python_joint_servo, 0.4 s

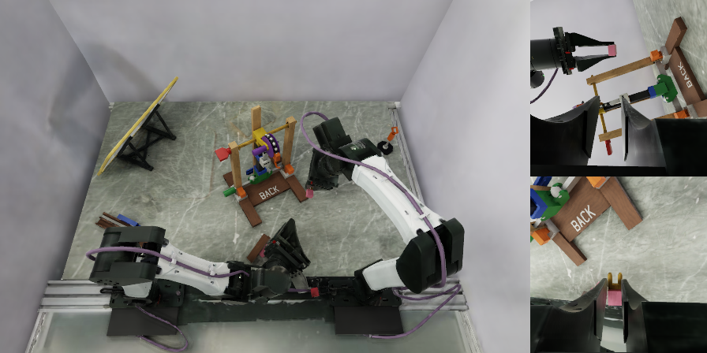R joints 25 80 71 -56 -1 36, 266 -158 174, 39 19 -90, -14 -96 -26, 17. L joints -94 98 45 31 -56 90, 133 -88 180, 79 -58 -20, 2 35 -94, 27. Camera -180 -11 963, 51 -2 -86, -1 -100 1
right.servo_j([0.433, 1.400, 1.245, -0.979, -0.010, 0.631])
right.gripper.move(0.017)
left.servo_j([-1.647, 1.704, 0.793, 0.546, -0.971, 1.566])
left.gripper.move(0.027)

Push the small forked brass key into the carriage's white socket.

right.servo_j([0.544, 1.289, 1.188, -0.985, -0.057, 0.689])
right.gripper.move(0.000)
